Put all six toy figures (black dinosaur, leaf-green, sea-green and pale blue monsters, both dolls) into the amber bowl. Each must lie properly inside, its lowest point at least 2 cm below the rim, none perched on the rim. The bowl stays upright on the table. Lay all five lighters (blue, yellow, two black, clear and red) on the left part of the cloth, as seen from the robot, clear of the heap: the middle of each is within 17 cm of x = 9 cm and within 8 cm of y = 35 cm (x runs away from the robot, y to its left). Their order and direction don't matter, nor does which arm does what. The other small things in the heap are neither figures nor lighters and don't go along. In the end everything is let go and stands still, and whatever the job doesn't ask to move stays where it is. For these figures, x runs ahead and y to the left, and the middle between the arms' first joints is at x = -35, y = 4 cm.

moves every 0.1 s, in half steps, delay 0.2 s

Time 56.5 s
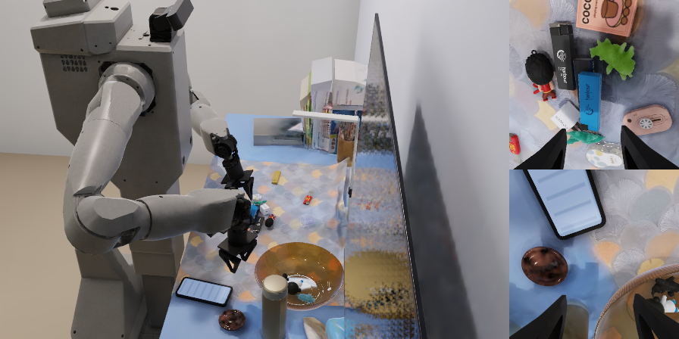C534 R490797554500600500559500581054e413705487 L495811653530595490409532526044e434775755

L478514486
L496502498
L506498503
L504498502
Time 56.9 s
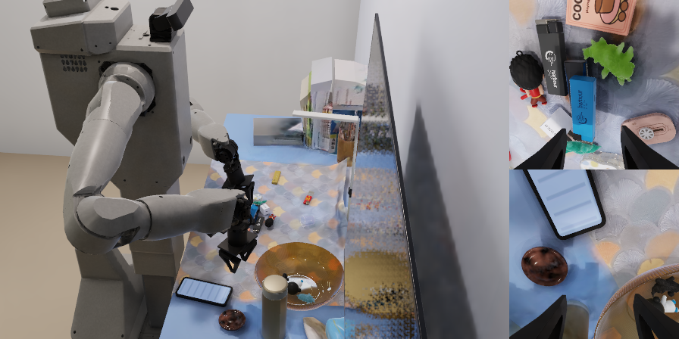C534 R490797554500600500559500581054e413705487 L494815652529595491408530526044e427778751

hold
L504498500
L502498502
hold
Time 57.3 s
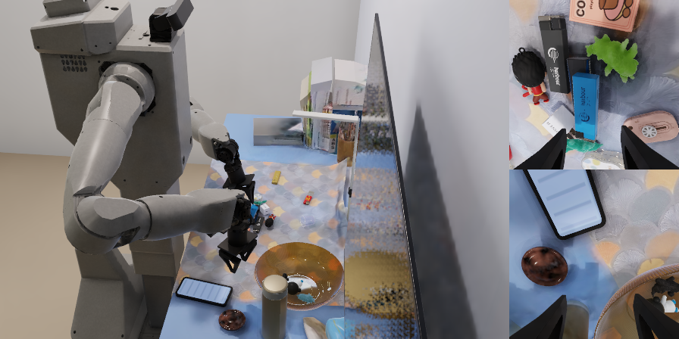C534 R490797554500600500559500581054e413705487 L495815652529595491408530526044e427778751

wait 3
L512510499
L524520498
L526528497e466522463
L519532494e451528455
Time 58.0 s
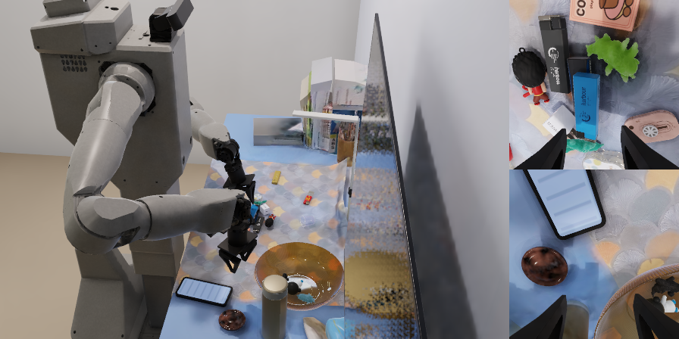C534 R490797554500600500559500581054e413705487 L496816653529595491408530526044e427778750

L501536486
L480544484499502506500
L499528494e463514472
L506522501e462514468
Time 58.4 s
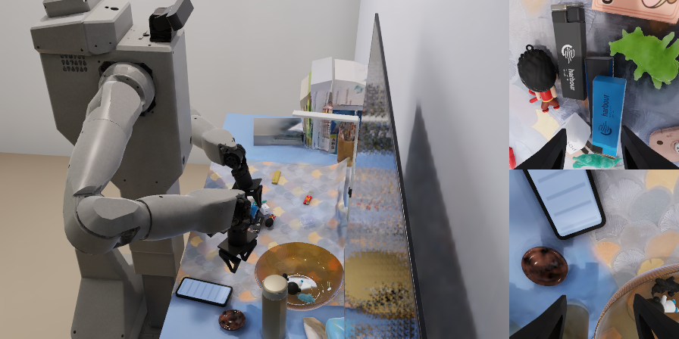C534 R490797554500600500559500581054e413705487 L501821651530595491409531526044e422782744

L495520494
L485518488
L494510497498500502460
L500504500500500500460e485506488
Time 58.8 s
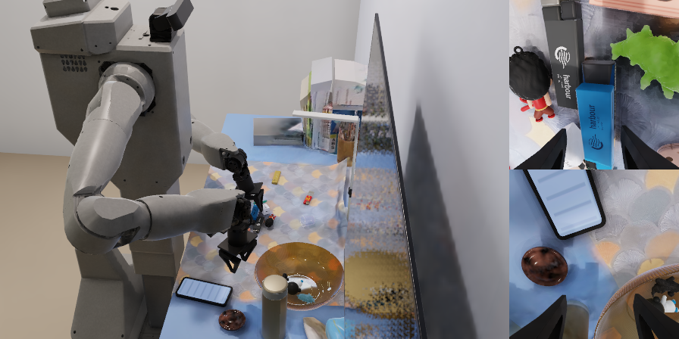C534 R490797554500600500559500581054e413705487 L502824652531595491409532526044e418784741

L498502500500500500470e485504488
L494504497500498502474
L493504495498500502474
L496504496500500500474
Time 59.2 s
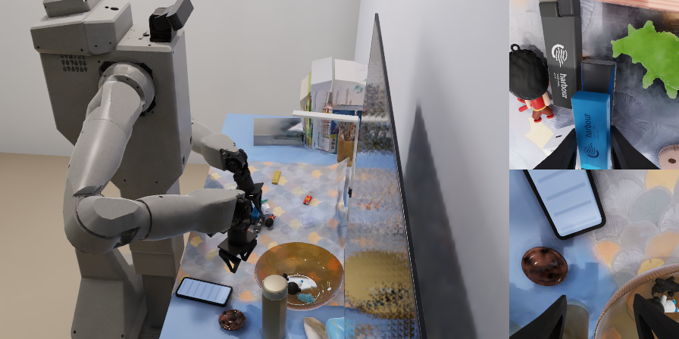C534 R490797554500600500559500581054e413705487 L503825652531595491409532526027e416784739

L496494496
L495486492
L495470494
L499458494e494506484
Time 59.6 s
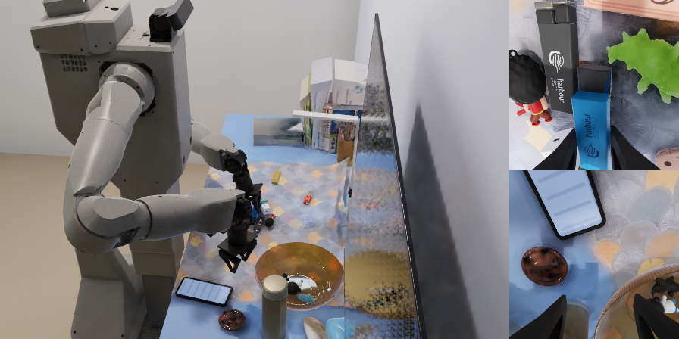C534 R490797554500600500559500581054e413705487 L503825652531595491409532526027e416784739

L506450497e494506483
L506450495
L500470496
L500488498
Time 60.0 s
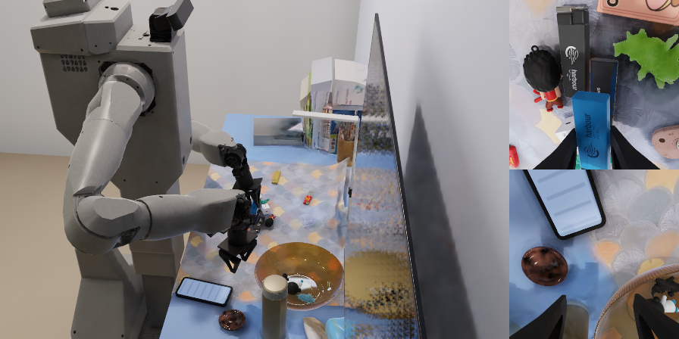C534 R490797554500600500559500581054e413705487 L502818651530595492408531526026e416785737

L504496502
L504498502
L504498502
L502498502
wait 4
L503498514500500502490
L505496528500500504490
L510494555501500508490
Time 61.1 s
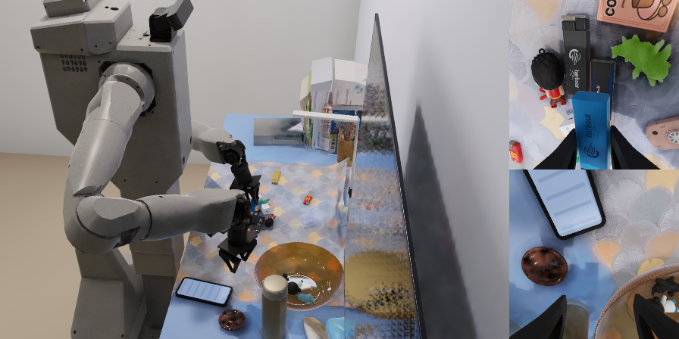C534 R490797554500600500559500581054e413705487 L501815651529595491408531526026e416785737

L510494575503500510490
L513494603505500514490
L510496620506502517490
L512498632508500519490
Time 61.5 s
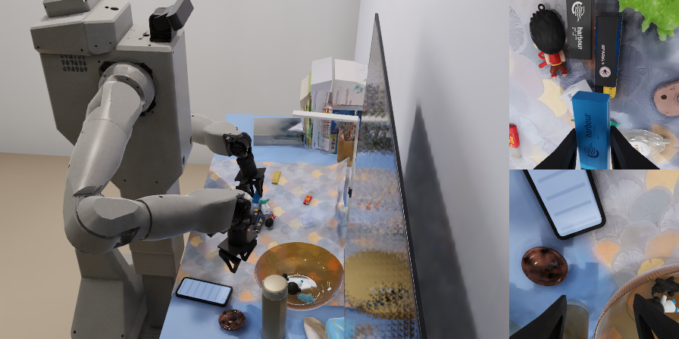C534 R490797554500600500559500581054e413705487 L505813662525596492407526526026e418782744

L514500633508500517490e519434603
L511508624506500517490e520428600
L513512629506502517490e518424599
L519524627508500515490e514434579
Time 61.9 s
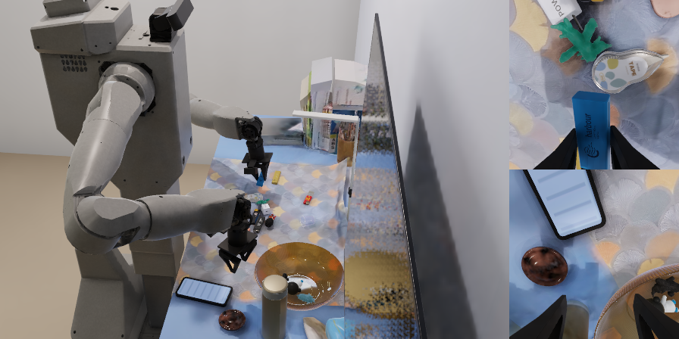C534 R490797554500600500559500581054e413705487 L508812685514599494405515526026e420773759

L515536607507500513490
L501552568505500514490
L494560537503500512490e506484516
L494556519501500508490e509486513
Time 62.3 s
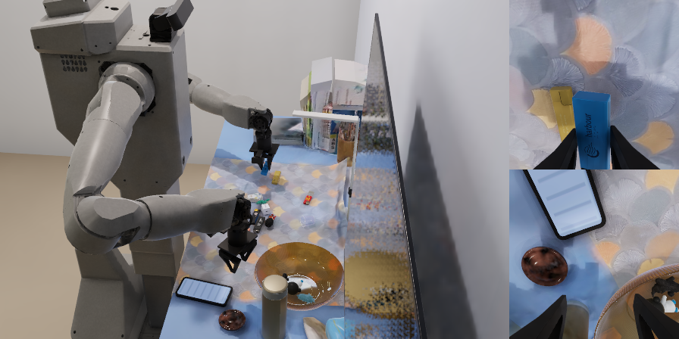C534 R490797554500600500559500581054e413705487 L512816707505600499404505527026e423762773

L497546514
L511524513
L504518502
L500512502500500500514
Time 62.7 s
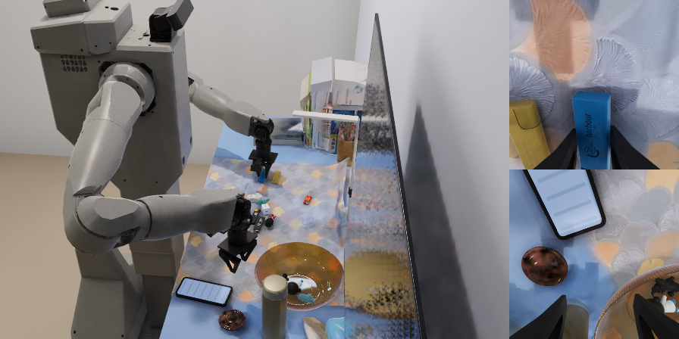C534 R490797554500600500559500581054e413705487 L510827711499600500404499528026e423761774

L500510500500500500512e505494506
L498510500500500500511e503494506
hold
hold
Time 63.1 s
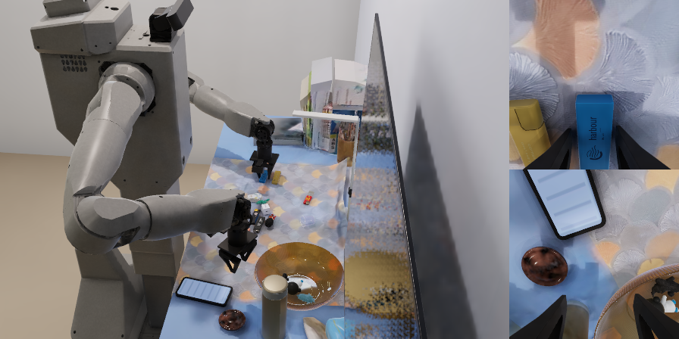C534 R490797554500600500559500581054e413705487 L511828711500600500404500528036e424761774

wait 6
L500486500
L500472498
L499448492498500500500
L500426484496500500500
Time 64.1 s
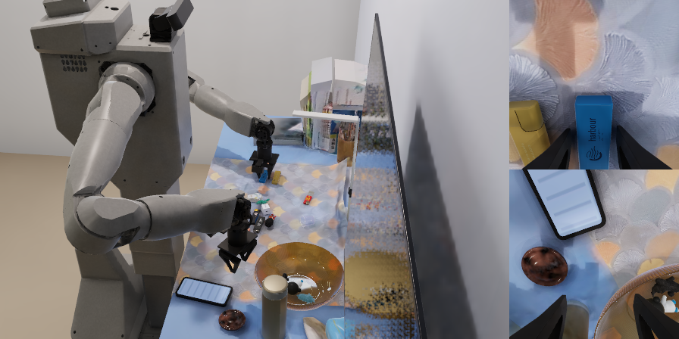C534 R490797554500600500559500581054e413705487 L511828711500600499404500528036e424760775

L499416456490500501506e536474520
L499412428486500503506e551480511
L502426401486500501500
L508446383486500499500
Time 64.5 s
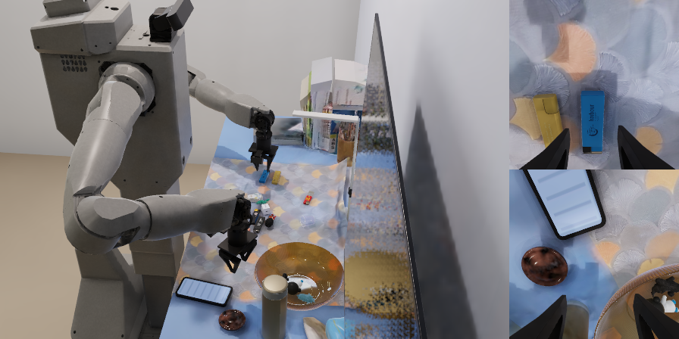C534 R490797554500600500559500581054e413705487 L510817706498600495404499527039e427757777

L499474357482500502500e560544442
L493488352482500504500e562540439
L502488359482500502500
L514484364482500500500
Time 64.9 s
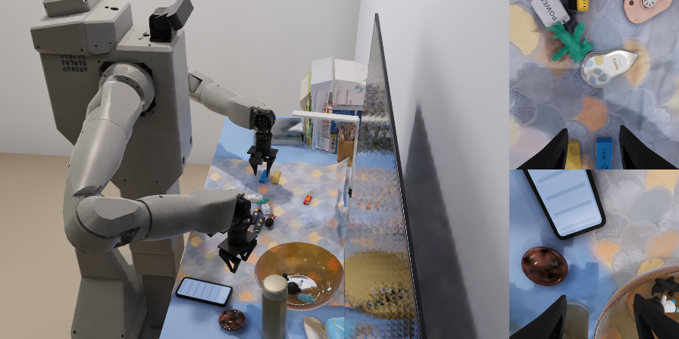C534 R490797554500600500559500581054e413705487 L507807681493599485404498528041e437763769

L506494367484500502500
L495502370484500504500e540536423
L497506390486498501500e532528436
L503508409488498501500
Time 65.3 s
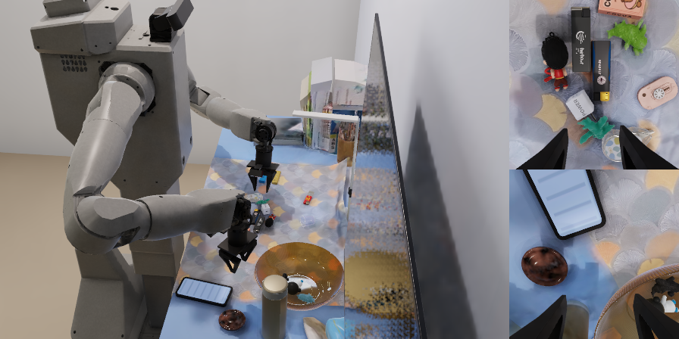C534 R490797554500600500559500581054e413705487 L506806655492596473404499528041e446772754

L508524443494498499500
L500540464496500500500
L494538481
L493530489
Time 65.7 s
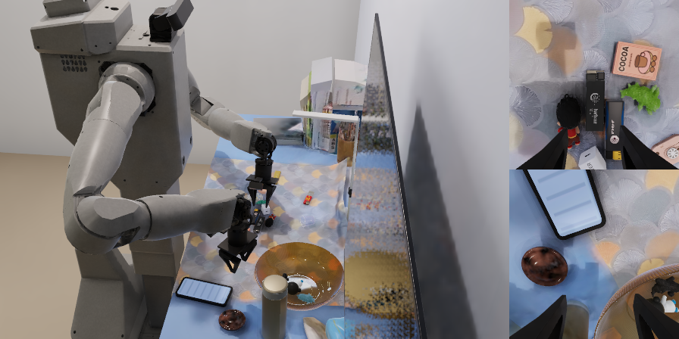C534 R490797554500600500559500581054e413705487 L507810639492594467404501526041e449777744

L496516496
L498506500
hold
hold
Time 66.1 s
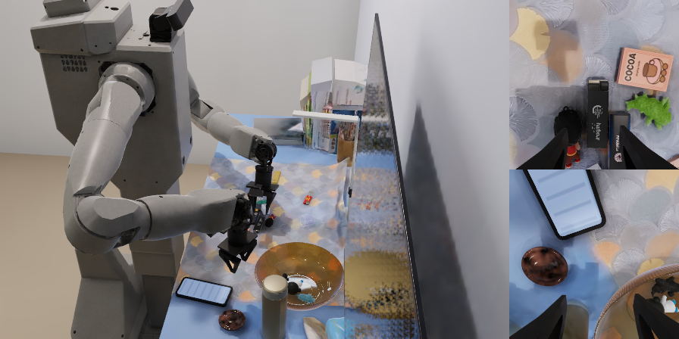C534 R490797554500600500559500581054e413705487 L507814637491594466403500526041e447779742

L493514489
L485526475
L485536471500502500500
L488540477
L495538486
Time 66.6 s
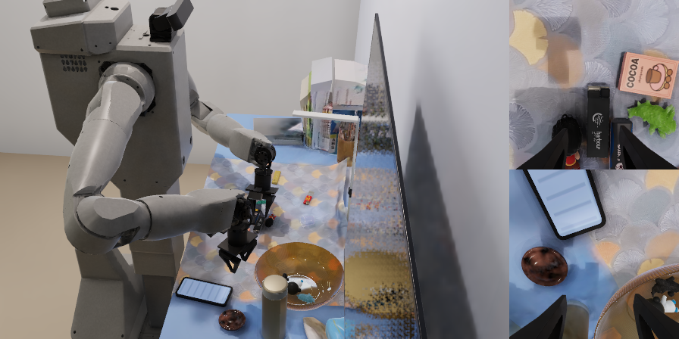C534 R490797554500600500559500581054e413705487 L505817635492594467404501526041e447780740

L495536490
L497528490
L497524490
L495518492e484512482
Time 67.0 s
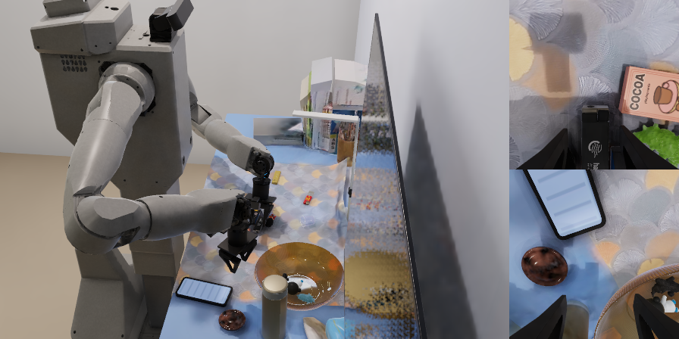C534 R490797554500600500559500581054e413705487 L504823632491594466404501527041e445781737

L495514494e482510482
L493508495500502502460
L496502498500502502460
L500500502500500500472
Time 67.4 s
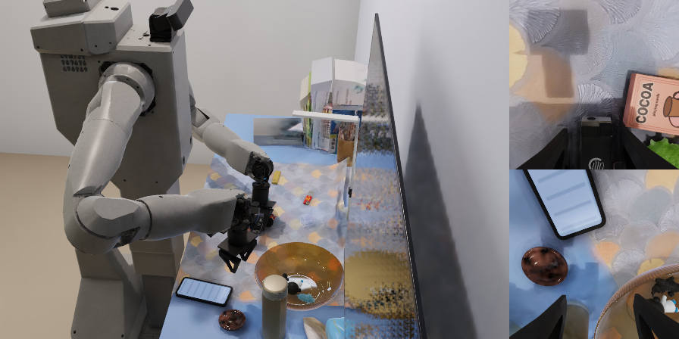C534 R490797554500600500559500581054e413705487 L504827630492594466404501527035e442783734

L500500502500500500477
L500500500500500500477
L500500500500500500477
L500490502
L500478502
L502460500
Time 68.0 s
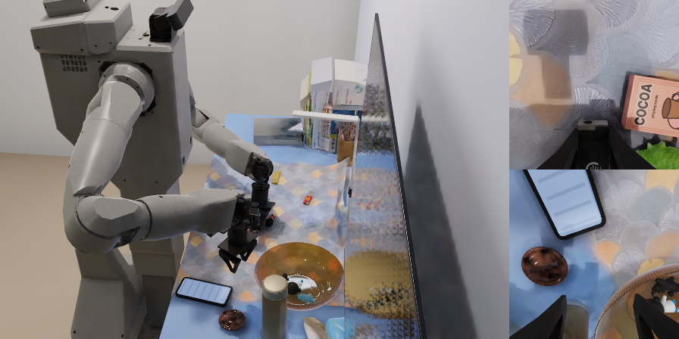C534 R490797554500600500559500581054e413705487 L503827630491594466404500528023e442783734

L502444498
L506444501
L510452501
L506474501
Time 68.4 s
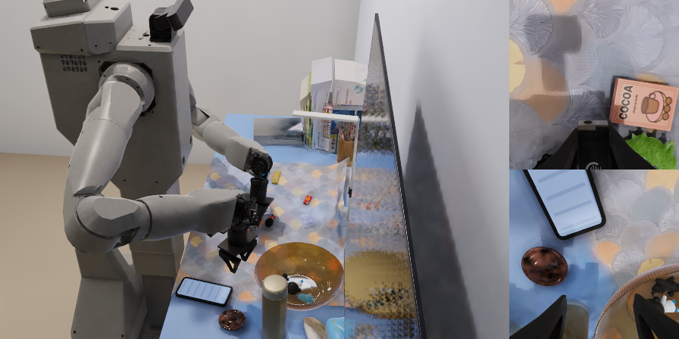C534 R490797554500600500559500581054e413705487 L502821630489594466404499528023e443783735

L504488502
hold
hold
hold
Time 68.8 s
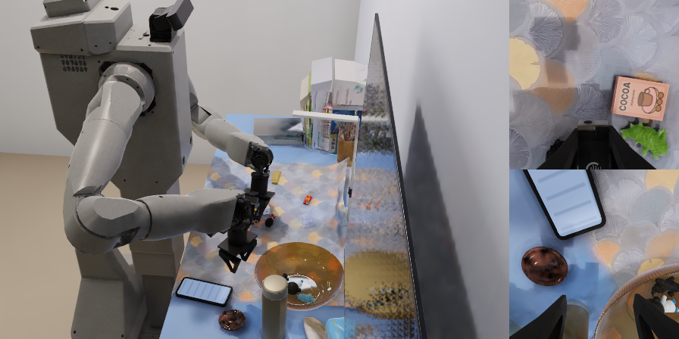C534 R490797554500600500559500581054e413705487 L502816630490594466404500528023e446782736

hold
L507498513
L513496527
L524494556
L528496576
L539496603
L540500618
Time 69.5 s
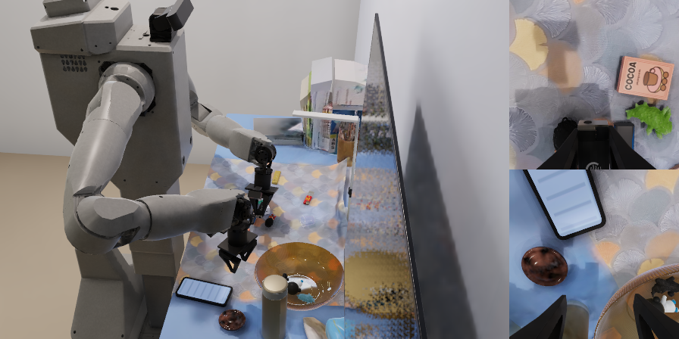C534 R490797554500600500559500581054e413705487 L507814637491594466404501527023e446780740

L541502628e497448591
L544504632e501442592
L548504638
L559504643
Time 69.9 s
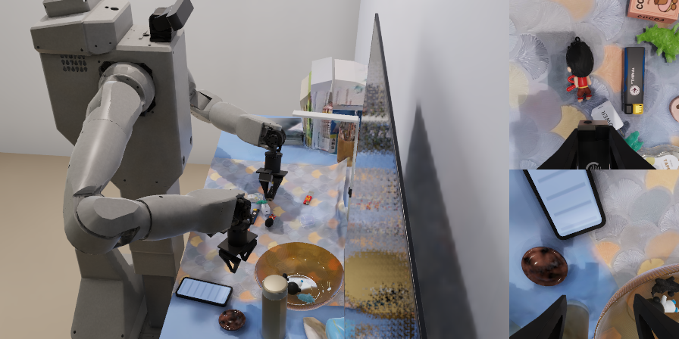C534 R490797554500600500559500581054e413705487 L515812658490593465404500528023e445772754

L549510628
L536518615
L528530596e496462543
L527536586e499468532
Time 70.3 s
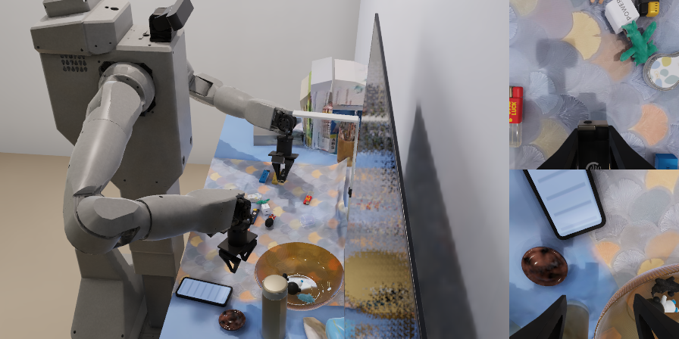C534 R490797554500600500559500581054e413705487 L527811685492594467404502528023e445763767

L523544568
L520548554
L511548529
L503544512
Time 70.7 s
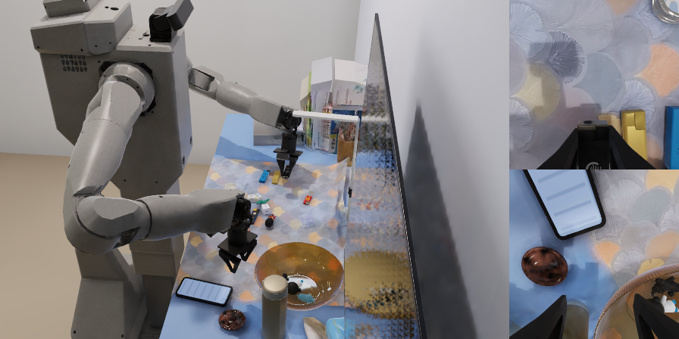C534 R490797554500600500559500581054e413705487 L532819700491594467404500528023e444758773

L498536500
L498526498
L498514498500500500514
L498508500500500500512
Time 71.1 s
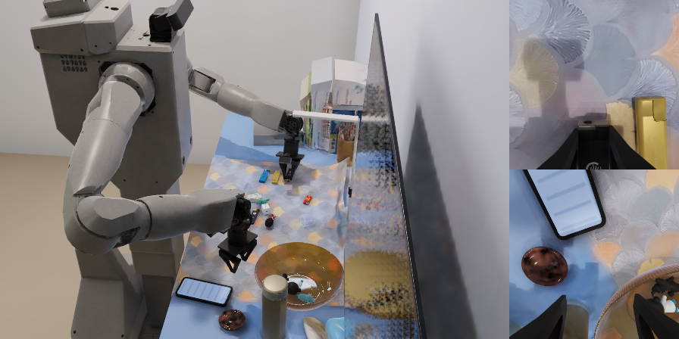C534 R490797554500600500559500581054e413705487 L534825703491594467404500528023e444759772

L498506498500500500511
L498506496
L498504498
L498504496
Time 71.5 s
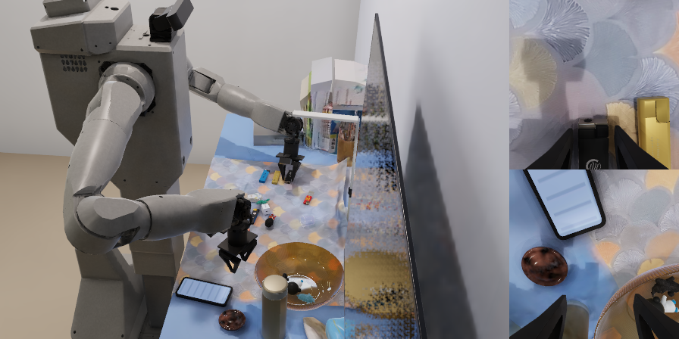C534 R490797554500600500559500581054e413705487 L534826703491594467404500528034e444759771

L498504498
L498504498
hold
hold
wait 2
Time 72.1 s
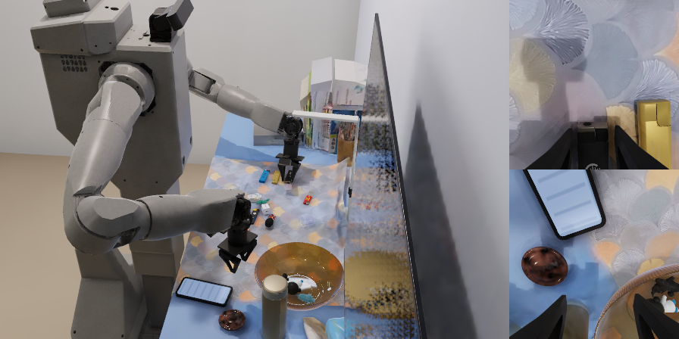C534 R490797554500600500559500581054e413705487 L534827703491594467404500528034e444759771

L500486500
L500470500
L493444493
L490422485
L476412460504500498509
L461414436504500498509
L444434405504502498505
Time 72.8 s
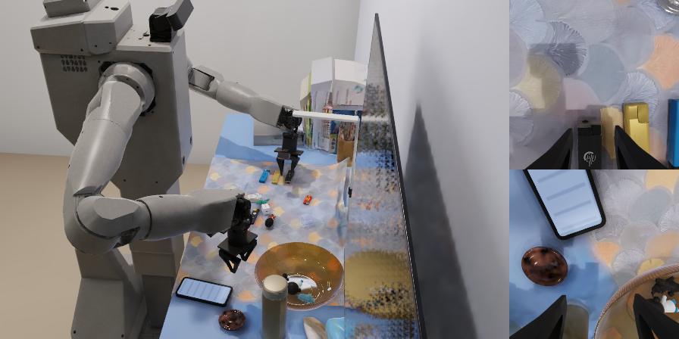C534 R490797554500600500559500581054e413705487 L532817700491594468404500527035e444758773

L436458388
L433478378502502500500e523522471
L433486376502502498500e528524463
L444488387504502496500
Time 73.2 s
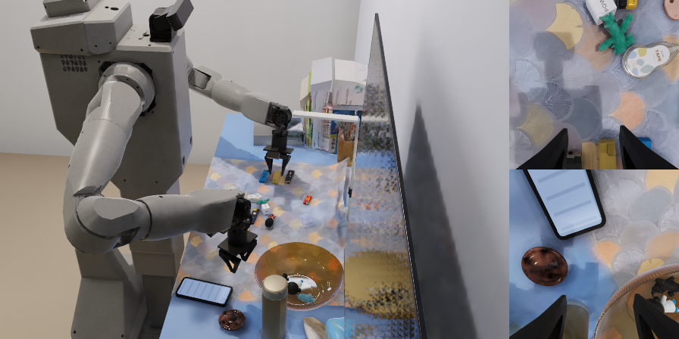C534 R490797554500600500559500581054e413705487 L519807683491595471404499526042e445759772

L453488392
L456496402500500498500
L457506412502500498500
L476522442
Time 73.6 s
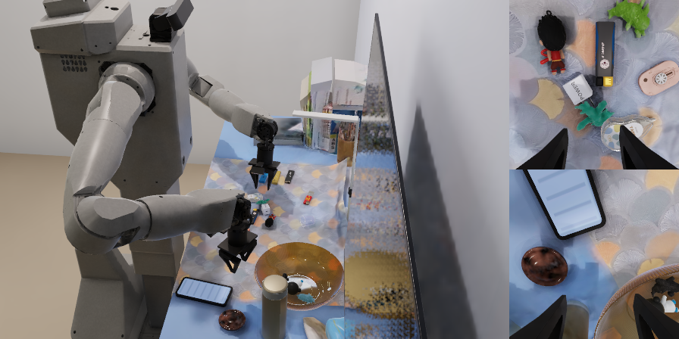C534 R490797554500600500559500581054e413705487 L507807661492596474404500527042e448765764

L493534467
L503532486
L502530498
L498514498
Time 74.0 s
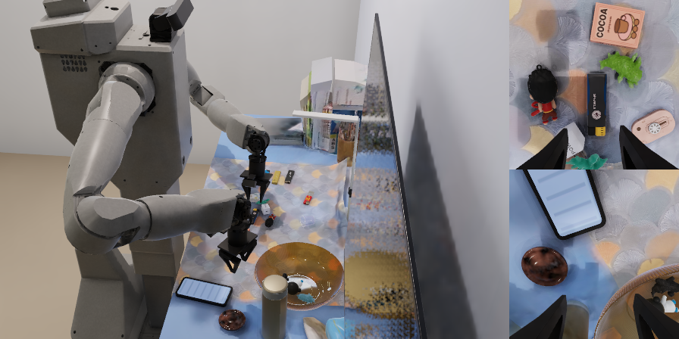C534 R490797554500600500559500581054e413705487 L502812650494596474404501527042e449770756

L498504498
hold
hold
hold
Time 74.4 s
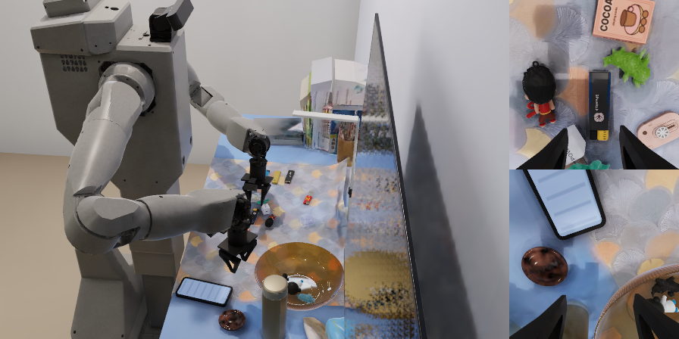C534 R490797554500600500559500581054e413705487 L503814650494597475403501526042e448771755

hold
L496514500
L490530499
L488542497
L487544493
L493536491e473524477
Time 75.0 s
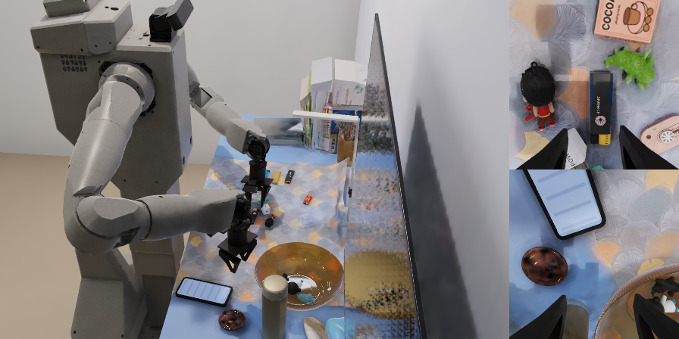C534 R490797554500600500559500581054e413705487 L502818650495597474404501526042e447772755

L497530490e473524473
L491526489
L491524491
L498516496
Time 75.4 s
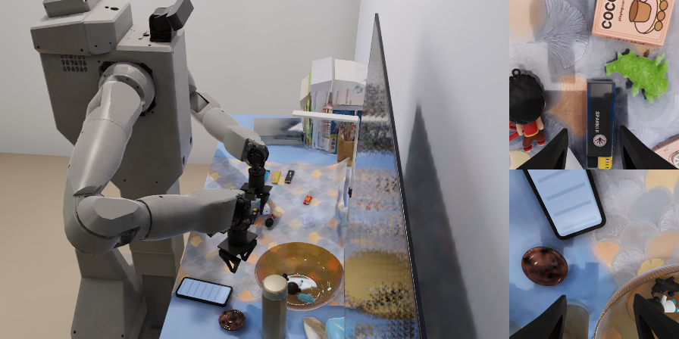C534 R490797554500600500559500581054e413705487 L502824648495597475404502526042e443775751

L500512498
L500506498500500500460e485510488
L498504498500500500460e485510488
L492504497498500502472
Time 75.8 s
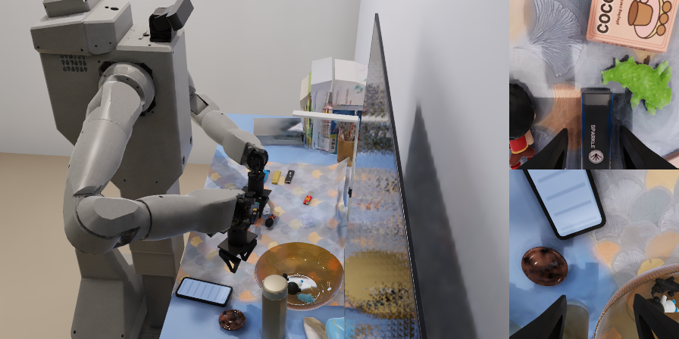C534 R490797554500600500559500581054e413705487 L501827648494597475403501526042e442776750

L496502500500500502477
L498502502500500502477
L500500502500500502477
L500490502
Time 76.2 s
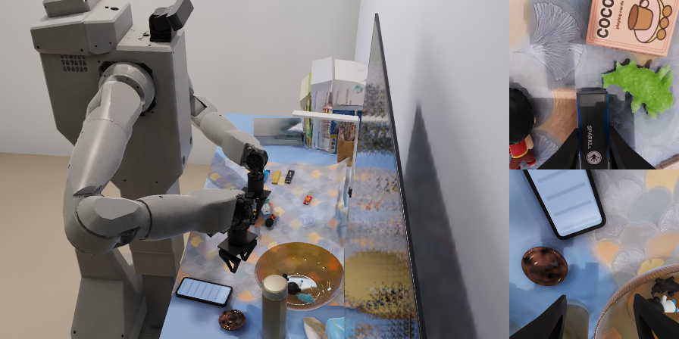C534 R490797554500600500559500581054e413705487 L501827647494596474404501526023e440777748

L498480500
L502460500
L502444500
L508440499
L508448501e512494503
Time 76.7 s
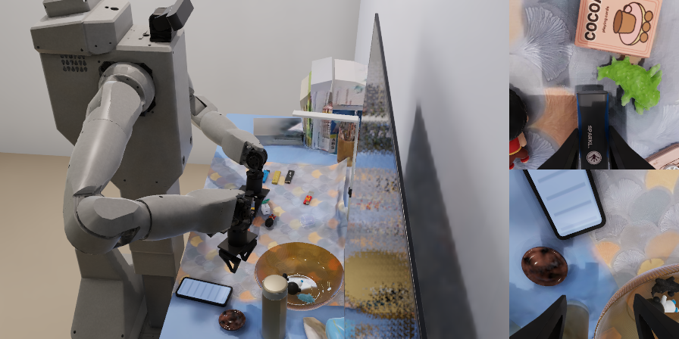C534 R490797554500600500559500581054e413705487 L499824647491596475404498527023e440777749

L508470503e504498502
L504488500
hold
hold
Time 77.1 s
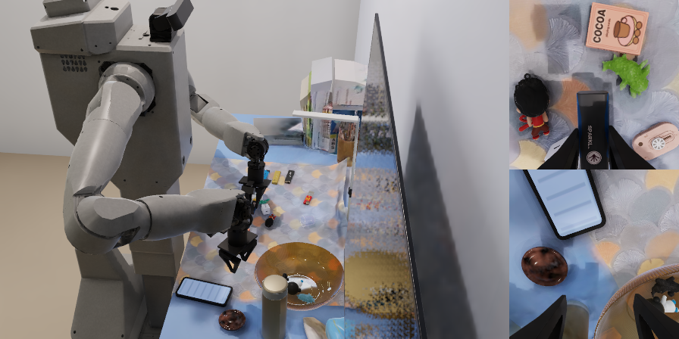C534 R490797554500600500559500581054e413705487 L500816648493596475404500527023e443776750

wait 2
L499498514
L501496528
L498494559
L498494583
L491498611
L491500630
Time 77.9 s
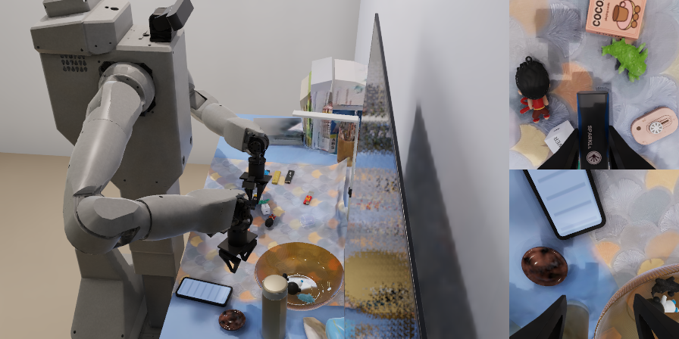C534 R490797554500600500559500581054e413705487 L501814654493596474404500526023e441773755

L488502642
L487504644
L484508636
L483512628
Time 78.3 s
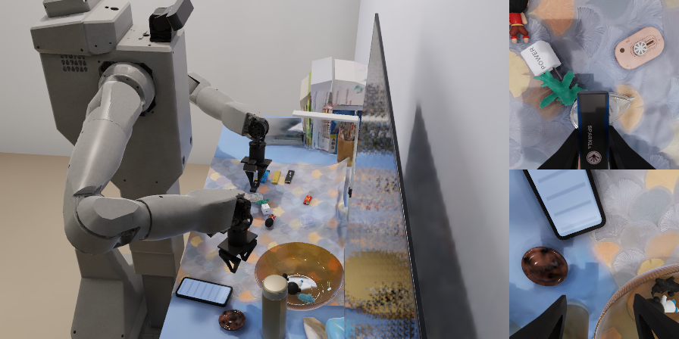C534 R490797554500600500559500581054e413705487 L502812679494596474403501526023e432761772

L481526611
L484536596
L488550576
L485556554
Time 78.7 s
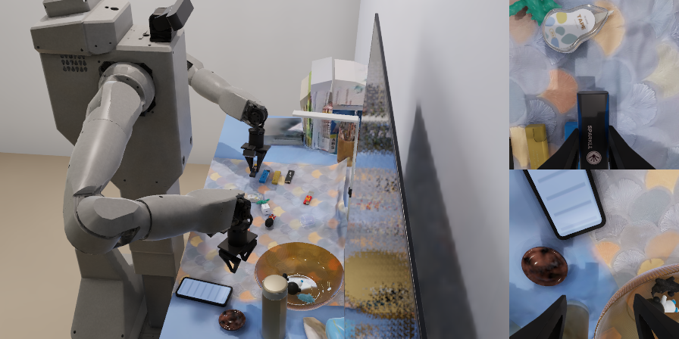C534 R490797554500600500559500581054e413705487 L502813702495596474404502527023e424747786

L489552527
L493546515
L498532504
L502522500
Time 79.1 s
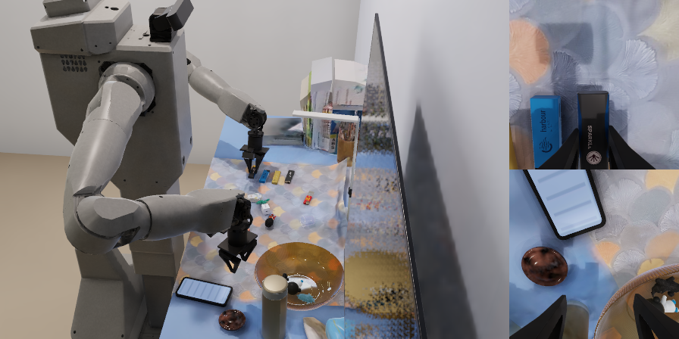C534 R490797554500600500559500581054e413705487 L500822711493597475404500527023e420743789

L502510500500500498514
L502504500500500498512
L502504500500500498511
hold
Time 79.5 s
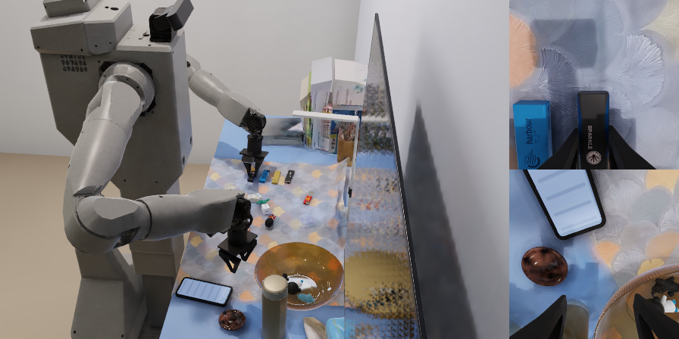C534 R490797554500600500559500581054e413705487 L499827712493597475404500526028e419745787

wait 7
L500484500
L500470498
L508444495502500500500
L515422490506502499500
